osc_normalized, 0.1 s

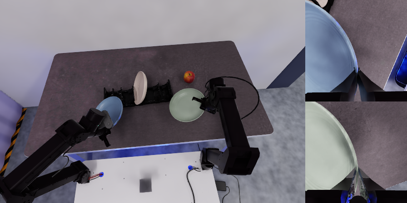R 239 -333 156, 28 2 -96, -46 -87 -15, 3. L 183 155 161, 39 -29 -87, -88 -39 -26, 3. Camera -161 -45 941, 52 -3 -86, -10 -99 -3

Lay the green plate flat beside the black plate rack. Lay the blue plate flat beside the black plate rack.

[-0.014, -0.019, -0.055, 0.068, 0.001, 0.022, 1.00, -0.032, 0.029, -0.051, 0.069, -0.022, -0.034, 1.00]
